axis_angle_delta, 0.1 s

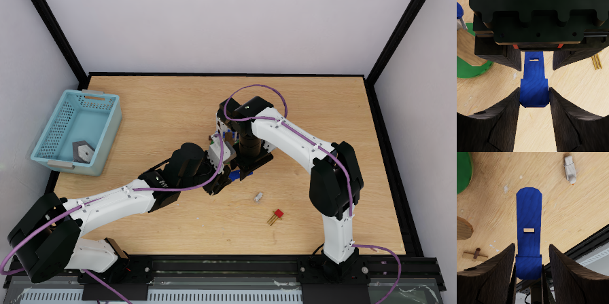R 262 -41 130, -2 -6 -100, -84 -54 5, 40. L 240 -1 142, 45 -75 -49, -84 -54 5, 33. Camera -152 0 963, 50 -1 -87, 0 -100 1

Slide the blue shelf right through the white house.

right position: 0.6 -0.5 2.9; rotation: -0.22 0.32 -0.92 0.4; gripper: 4.0
left gripper: 0.0
